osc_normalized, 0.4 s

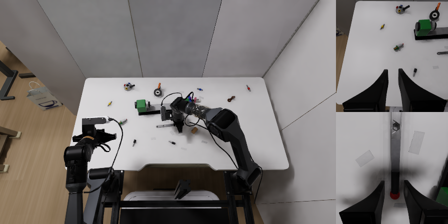R 309 -27 22, 1 -5 -100, 99 12 0, 30. L 168 317 258, 64 3 -77, 5 -100 0, 16. Camera -126 32 1012, 46 0 -89, 0 -100 0

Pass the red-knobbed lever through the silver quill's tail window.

[-0.001, 0.001, -0.009, 0.000, 0.000, 0.000, 0.41, 0.000, 0.000, 0.000, 0.000, 0.000, 0.000, 0.67]
